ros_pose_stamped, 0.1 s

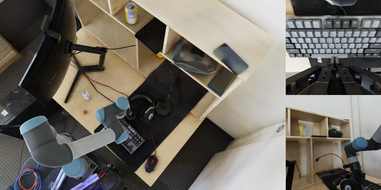R 347 1 104, -35 4 -94, -12 -99 0, 1. Camera 217 -341 1644, 25 20 -95, 62 -78 0
pose: {position: {x: 0.3474, y: 0.0008, z: 0.1038}, orientation: {x: -0.982, y: 0.059, z: 0.178, w: 0.011}}
gripper: {position: 0.0013}

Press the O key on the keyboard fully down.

pose: {position: {x: 0.3584, y: -0.0462, z: 0.1014}, orientation: {x: -0.974, y: 0.058, z: 0.218, w: 0.012}}
gripper: {position: 0.0002}
